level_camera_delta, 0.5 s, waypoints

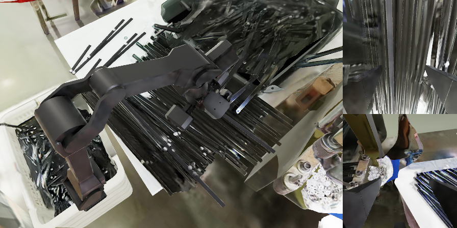R 348 458 -29, 58 66 47, 63 0 -78, 86. L 76 650 349, 16 97 18, -63 24 -74, 78. Camera 725, 0 90 44, 100 0 0

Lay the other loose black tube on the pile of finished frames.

R500500500500500500501 L510532507501500501499
